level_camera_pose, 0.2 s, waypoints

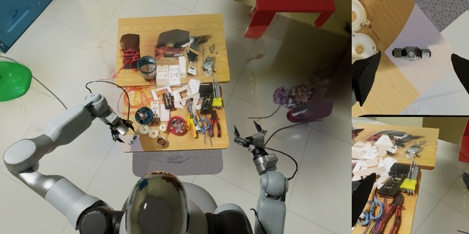R 308 1013 337, -22 28 93, 97 -1 23, 92. L -265 1205 324, 33 91 -26, -63 0 -78, 78. Camera 1285, -1 94 34, 100 1 0
R577753334478528593597499523092 L434801331533591474437500422078

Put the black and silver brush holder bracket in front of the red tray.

L435807331533591474437500422078
